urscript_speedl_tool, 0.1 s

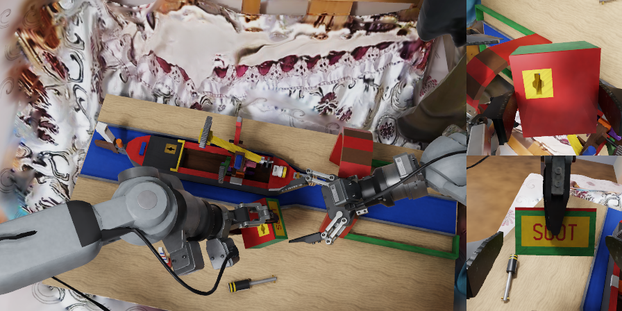R 92 946 295, -90 40 -16, -22 -9 97, 91. L 49 966 289, 59 78 20, -78 62 -11, 66. Camera 1290, 0 92 40, 100 0 0

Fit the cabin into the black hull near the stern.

speedl(in_tool([-0.001, -0.003, -0.026, 0.00, 0.00, 0.00]), a=5) # right
rq_move(23) # right
speedl(in_tool([0.000, 0.000, 0.000, 0.00, 0.00, 0.00]), a=5) # left
rq_move(192) # left
